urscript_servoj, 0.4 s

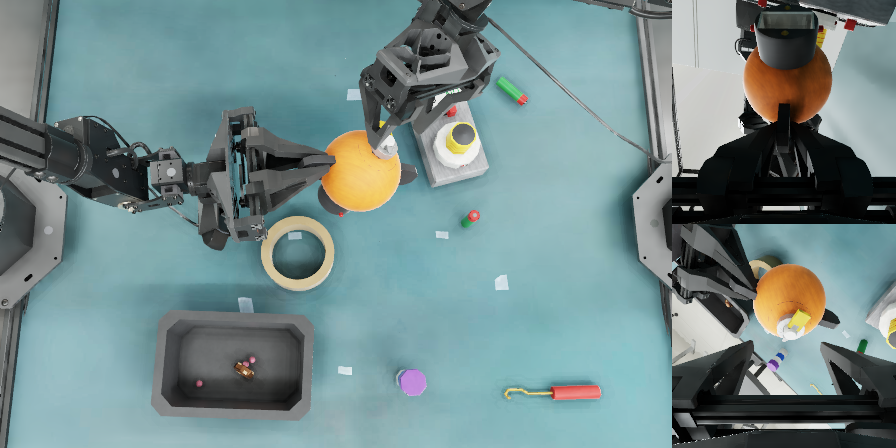R joints -24 7 8 33 63 19, 77 -44 197, -41 36 -84, 45 -72 -53, 66. L joints 8 13 59 0 -73 168, 49 48 146, 11 -99 -1, 97 11 -22, 10. Camera -151 35 781, 20 -2 -98, 0 -100 2
servoj([-0.4142, 0.1146, 0.1327, 0.5748, 1.1063, 0.3387]) # right
rq_move(3) # right
servoj([0.1334, 0.2319, 1.0345, -0.0011, -1.2797, 2.9387]) # left
rq_move(218) # left

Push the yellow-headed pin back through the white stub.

servoj([-0.3703, 0.0660, 0.1217, 0.5055, 1.0850, 0.0931]) # right
servoj([0.1214, 0.2372, 1.0330, 0.0117, -1.2840, 2.9374]) # left
rq_move(255) # left
